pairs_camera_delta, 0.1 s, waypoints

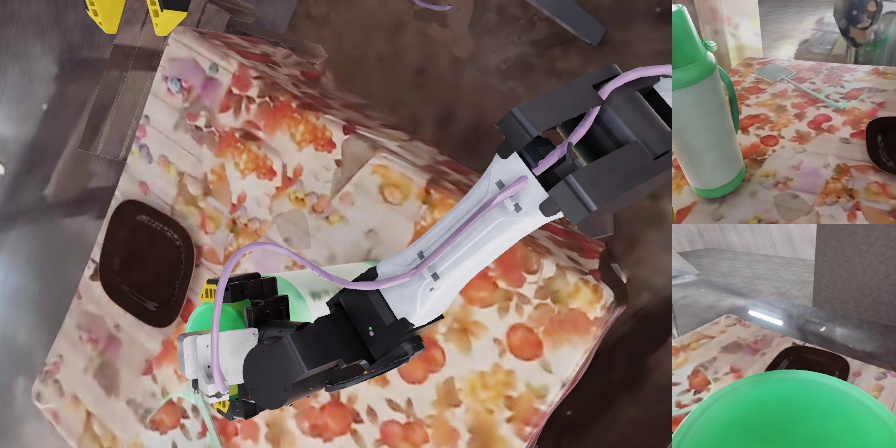R -137 132 761, -81 3 58, -7 -100 -4, 94. L -248 -246 837, -6 97 23, -81 -18 56, 94. Camera 711, -56 4 -83

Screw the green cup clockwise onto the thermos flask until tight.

R: position x=-7 y=-2 z=-30 rotation rx=-9.3 ry=-2.9 rz=-9.9 grip=+1 | L: position x=+0 y=+1 z=+0 rotation rx=-0.1 ry=+0.0 rz=+0.1 grip=+1
